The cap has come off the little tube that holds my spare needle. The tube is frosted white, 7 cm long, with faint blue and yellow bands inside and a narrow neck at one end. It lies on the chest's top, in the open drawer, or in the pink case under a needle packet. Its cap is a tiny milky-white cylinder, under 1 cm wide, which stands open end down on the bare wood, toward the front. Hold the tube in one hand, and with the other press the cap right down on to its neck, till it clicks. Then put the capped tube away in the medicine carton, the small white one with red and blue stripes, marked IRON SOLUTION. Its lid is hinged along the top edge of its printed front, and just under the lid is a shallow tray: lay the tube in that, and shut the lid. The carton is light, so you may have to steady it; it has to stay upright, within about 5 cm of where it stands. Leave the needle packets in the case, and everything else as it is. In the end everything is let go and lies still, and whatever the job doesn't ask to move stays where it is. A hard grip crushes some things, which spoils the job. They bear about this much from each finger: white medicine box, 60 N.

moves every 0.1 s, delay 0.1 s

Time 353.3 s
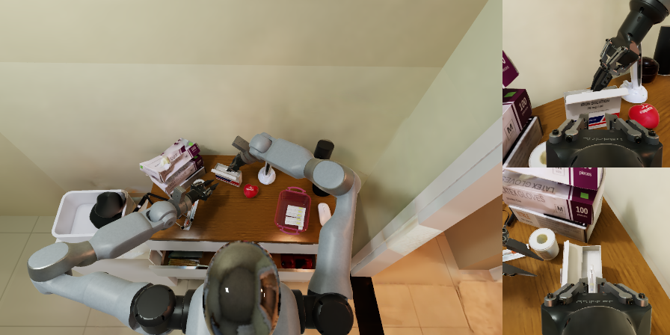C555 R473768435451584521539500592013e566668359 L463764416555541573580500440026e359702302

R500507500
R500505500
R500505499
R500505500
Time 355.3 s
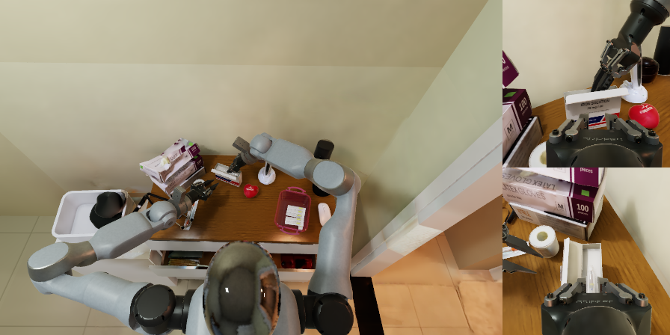C555 R475768434451585520537500593018e567667358 L463764416555541573580500440026e359702302

R515467495500500500522
R514473494500500500522
R509486496500500500515
R503495498e500492496
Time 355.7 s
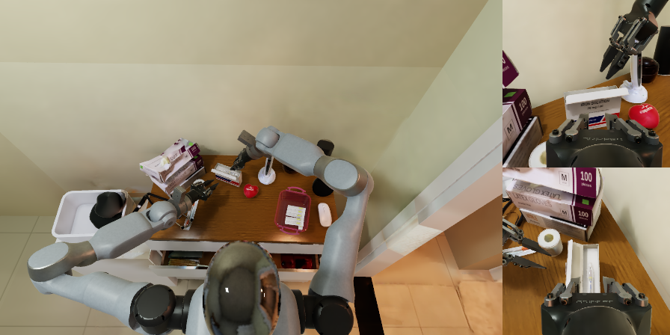C555 R480756432451585520538500593038e572660354 L463764416555541573580500440026e359702302

Re497495498
hold
hold
hold
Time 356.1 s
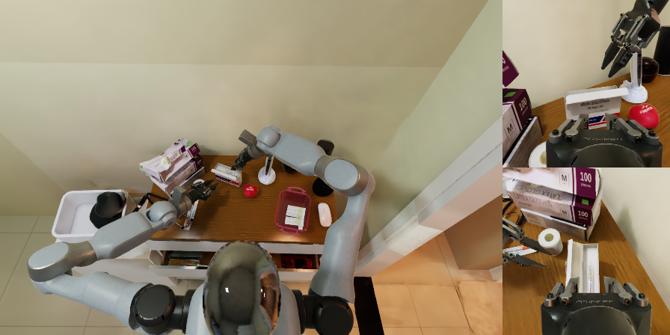C555 R480756432451585520538500593040e573659353 L463764416555541573580500440026e359702302

R507501495497500506500e513504499
R524502483490498517500e540515495
R545505475485498524500e560526490
R544506480489500519500e551523489
R522505490495501508500e523511494
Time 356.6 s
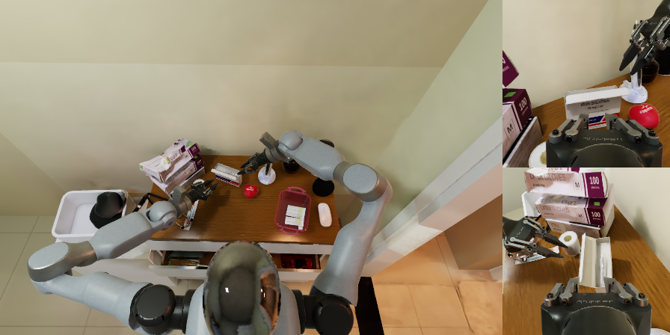C555 R490756424431572507532521593040e586664351 L463764416555541573580500440026e359702302

R502500496
R498499499
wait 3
R498506502502500501500e503506501
R497521505508500504500e512521501
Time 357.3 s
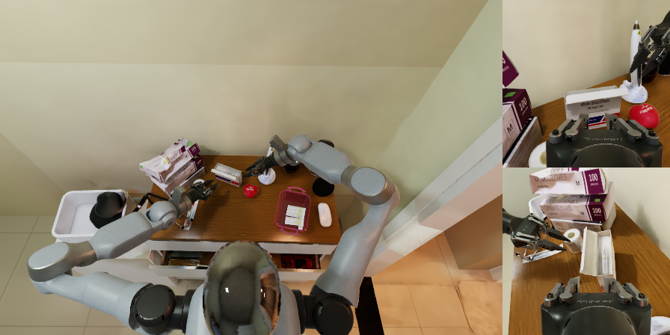C555 R493757423428569506531524592040e592668350 L463764416555541573580500440026e359702302

R496537507513502507500e522538500
R495542506515505510500e528549497
R493531504516506512500e529550493
R495518502514506512500e525542490
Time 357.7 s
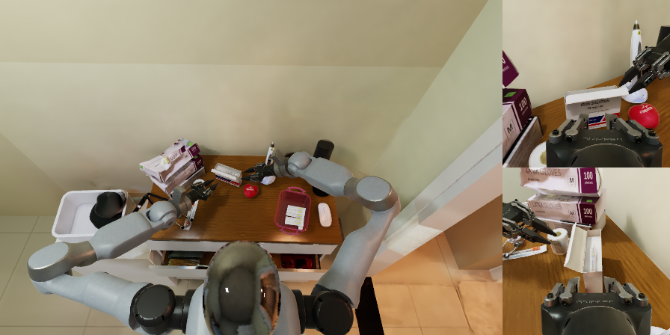C555 R491769427422558524533507594040e599681349 L463764416555541573580500440026e359702302

R498508500508504509500e516527492
R500503498502502503500e507511496
hold
hold
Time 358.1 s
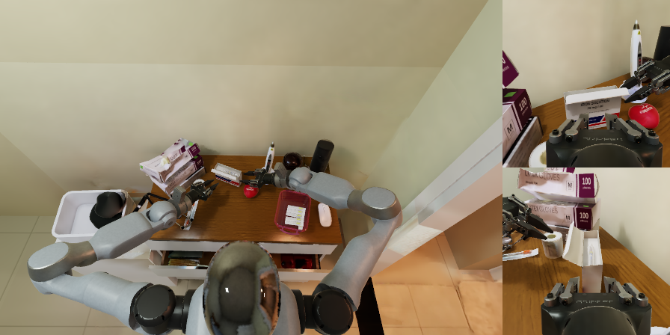C555 R490773427418547533538501593040e605691347 L463764416555541573580500440026e359702302

R502500501
R502500501
hold
hold
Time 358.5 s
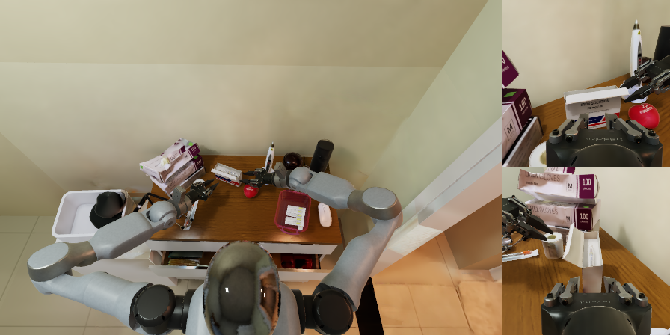C555 R490773428418547533538500593040e605691347 L463764416555541573580500440026e359702302

hold
hold
R495502502500500500518 L503502503500500500486
R490504504500500500518 L505504506500500500486
R485506505500500501510 L507507509500500500486
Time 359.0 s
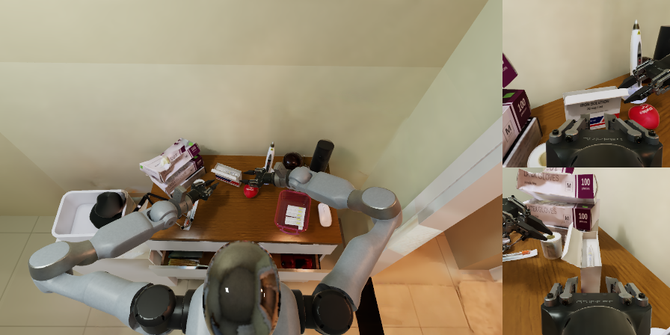C555 R489773428419547533538500593050e604691347 L464764416555541573580501440018e359702304

R484507505 L507509511499500500493e507493520
R487506504500500500488e486498509 L508508511e507490522
R490503503500500500488e488495508 L506505513
R496503502500500499460 L505502511
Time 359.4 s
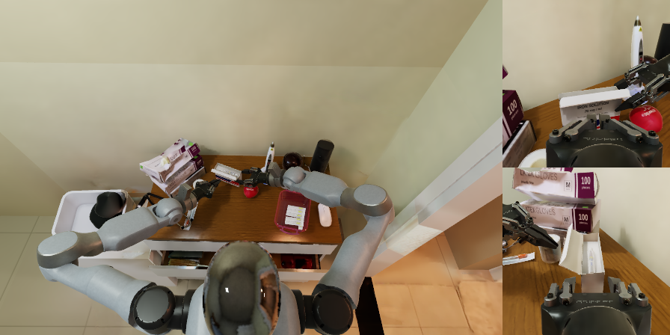C555 R484775430418547534538500592050e600692350 L468767420556541572579500439006e362700311

R499502500500500500460 L505500510
R500501500500500500465 L504493510e506485514
R500501500500500500466 L503487510e505479513
R500502500500500500466 L502486513
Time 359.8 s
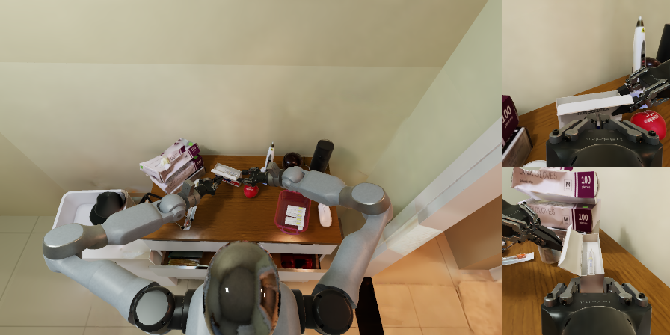C555 R483775430418547534538500592035e599692351 L471766424555541572579500439006e364698316

Re496494502 L504489514
Re495493502 L505493516
L506496518e510490518
L504503516e511490518
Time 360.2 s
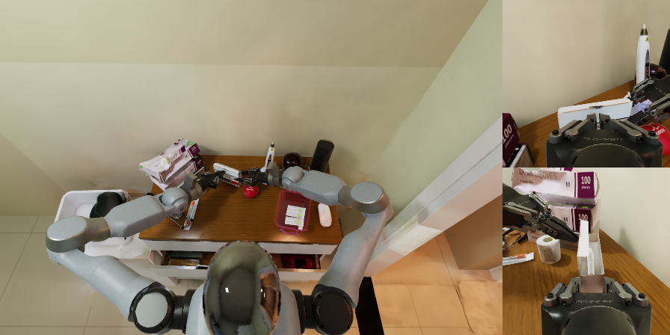C555 R483775431418547534538500592035e598690352 L473763430555541572579500439006e367694321

L502507512
L500509509
L500508506
L499508503
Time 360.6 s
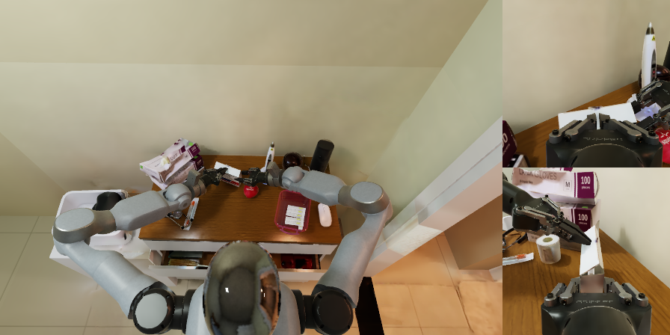C555 R483775431418547534538500592035e598690352 L475764434555541573579500439006e370692326

L499507502e505494506
L500506502e505492507
Re496494502 L500504502
Re496493502 L499504501
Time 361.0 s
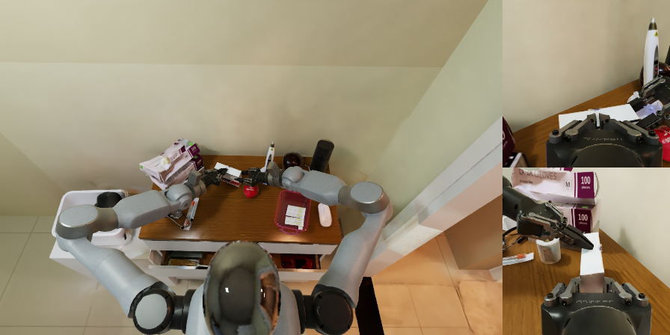C555 R483775431418546534538500592035e597690352 L475767435555541573580500439006e372691329

L499505501
L499506500
L499505500
L499505499e502496503
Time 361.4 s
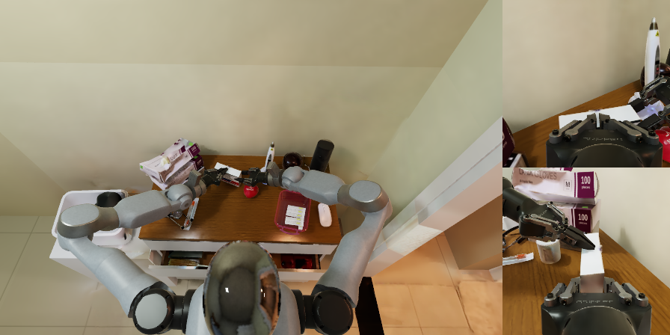C555 R483775431418547534538500592035e597689352 L475767436555540573580500439006e372691329

L499505499e502496502
L498505498
L498505498
L498505498
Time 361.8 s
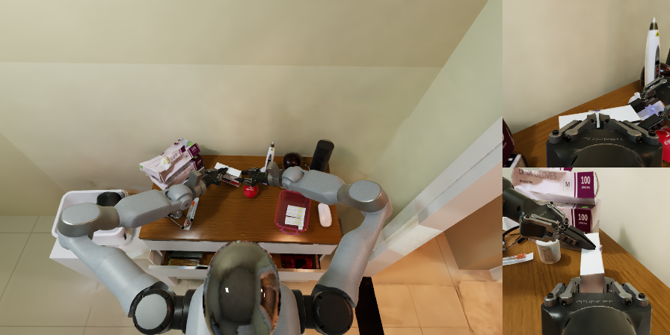C555 R483775431418547534538500592035e597689352 L475767436555540573580500439006e372690329

L498505498
L498505498
R500500499500500500518 L498499498499500500507
R500500499500500500518 L498493498499500500507
R504496498500500500515 L495484494500500500505
R506487499500500501505 L493477490
R514478497 L489470483
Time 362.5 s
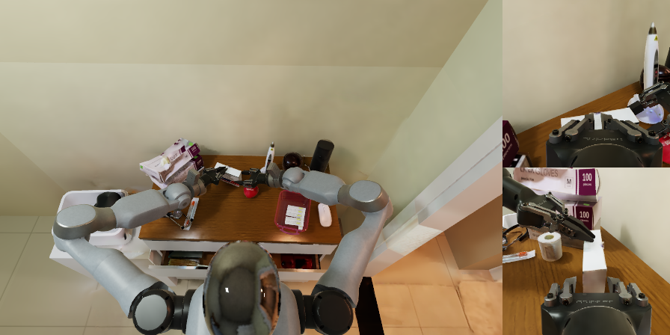C555 R484775429418547533538500593051e598688351 L473763435555541573580500440012e370689326

R520472494 L486465478
R520472494 L487466478
R516475495 L490470480e487493470
R508485497 L496483488e494494484
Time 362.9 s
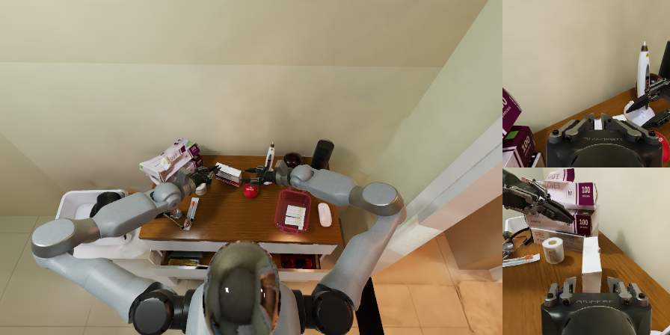C555 R492767427418547533538501592051e604683346 L467750427555541573580500440012e364686314

R502492500 L500495495
R499497500 L500502498
R499496501
R499496501
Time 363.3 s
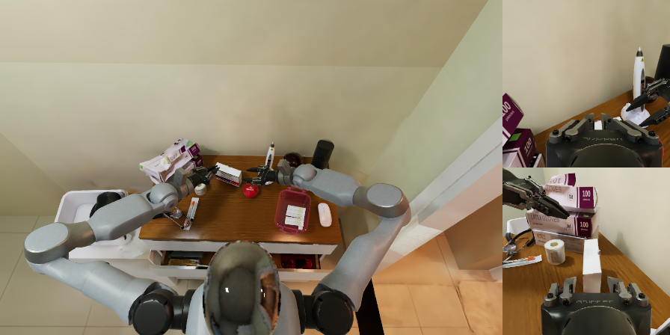C555 R493765426418547533538501592051e606681345 L467747425556540573579500439012e362685311

R500497501
R500497501
R499498501
R499498501
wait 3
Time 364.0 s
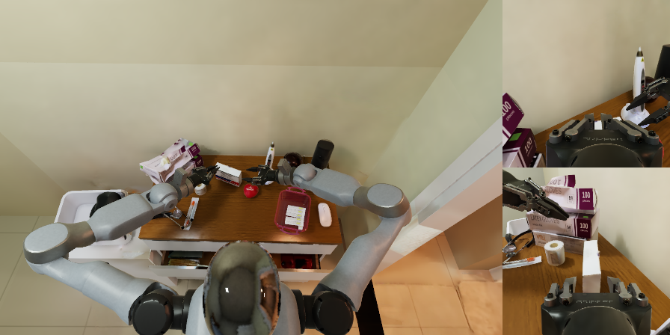C555 R493764426418547533538501592051e606681345 L467747425556540573579500439012e362685311

hold
hold
hold
hold
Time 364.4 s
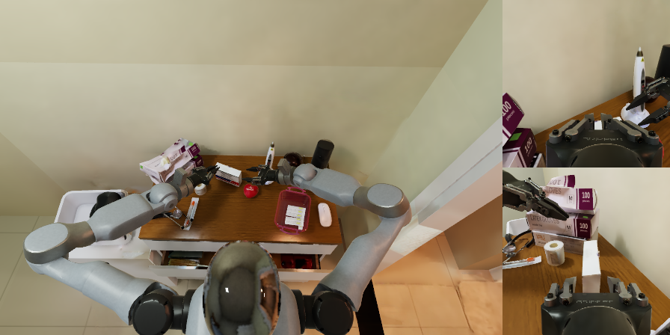C555 R493764426418547533538501592051e606681345 L466747425556540573579500439012e362685311

hold
hold
hold
hold
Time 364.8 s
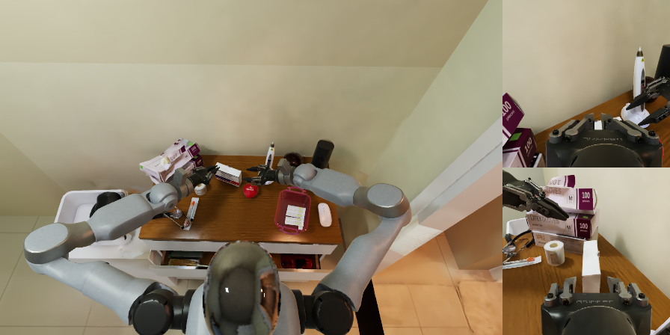C555 R493764427418547533538501592051e606681345 L466747425556540573579500439012e362685311

hold
hold
hold
hold
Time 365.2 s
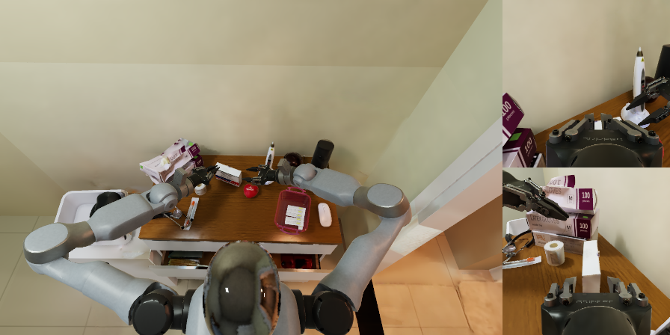C555 R493764427418547533538501592051e606681345 L466747425556540573579500439012e362685311

done
